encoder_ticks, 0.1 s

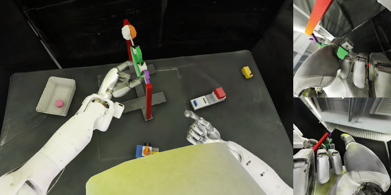R joints -1 -41 57 89 -12 42 19, 339 -157 194, 12 51 85, -66 -60 45, 40, tips -53 -71 200, -48 -119 199, -27 -77 97, -7 -79 92, 11 -86 82. L joints 53 -33 17 75 -46 -17 23, 533 -7 220, 11 -99 0, 99 11 -8, 30, tips -49 74 196, -49 114 195, -27 78 98, -6 80 93, 13 86 84. Camera 171 32 800, 41 -7 -91, -17 -99 0
2035,1576,2699,3062,1909,2525,2265,40,-53,-71,200,-48,-119,199,-27,-77,97,-7,-79,92,11,-86,82,2655,1673,2241,2903,1527,1856,2313,30,-49,74,196,-49,114,195,-27,78,98,-6,80,93,13,86,84

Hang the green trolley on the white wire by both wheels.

2035,1576,2699,3062,1909,2525,2265,42,-53,-71,200,-48,-119,199,-27,-77,97,-7,-79,92,11,-86,81,2653,1677,2240,2897,1526,1854,2316,0,-49,74,196,-49,114,195,-27,78,98,-5,79,94,13,86,84
